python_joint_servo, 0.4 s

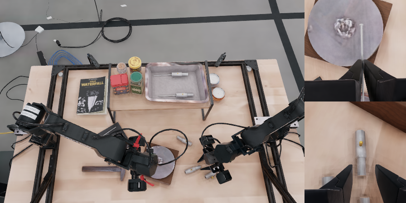R joints 26 81 24 6 5 5, -119 -171 37, -19 60 -78, 95 32 1, 25. L joints -21 108 82 -47 -7 -20, -131 60 111, 1 -33 -94, -100 -1 -1, 2. Camera -296 31 1046, 42 -1 -91, -3 -100 0
right.servo_j([0.447, 1.415, 0.413, 0.110, 0.088, 0.082])
right.gripper.move(0.025)
left.servo_j([-0.362, 1.885, 1.431, -0.812, -0.115, -0.349])
left.gripper.move(0.002)

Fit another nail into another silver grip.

right.servo_j([0.439, 1.550, 0.408, 0.250, 0.077, 0.069])
right.gripper.move(0.022)
left.gripper.move(0.000)
